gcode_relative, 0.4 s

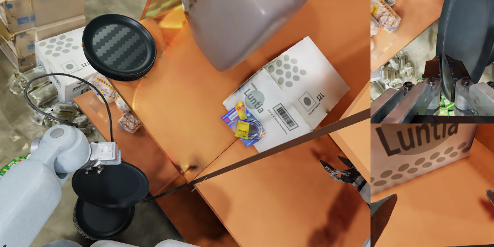R 537 -590 822, 72 35 -59, 46 -89 3, 101. L 305 195 663, 26 -32 -91, -93 -33 -14, 7. Camera 66 244 1525, 46 -28 -84, 19 -90 40

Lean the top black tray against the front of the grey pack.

T2 G91 G1 X15.9 Y8.5 Z94.1 A-1.0 B-9.4 C-10.3 S0.0
